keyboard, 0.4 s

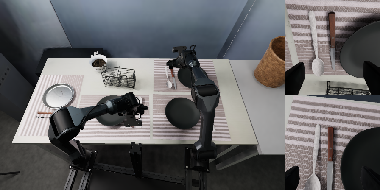R 224 815 733, -4 88 47, 100 1 8, 80. L -56 815 407, -3 96 28, -100 -1 -8, 79. Camera 958, 0 85 53, 100 0 0

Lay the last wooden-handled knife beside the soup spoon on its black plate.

esc
